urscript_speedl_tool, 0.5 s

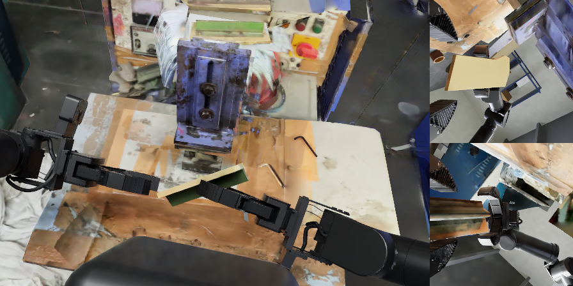R 28 667 405, -94 -10 31, -10 -82 -56, 67. L -64 676 407, 98 4 -21, -9 -82 -57, 81. Camera 841, 6 80 60, 100 -7 0

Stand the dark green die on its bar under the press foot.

speedl(in_tool([0.000, 0.000, 0.000, 0.00, 0.00, 0.00]), a=5) # right
rq_move(129) # right
speedl(in_tool([-0.004, 0.000, 0.076, 0.00, 0.00, 0.00]), a=5) # left
rq_move(66) # left
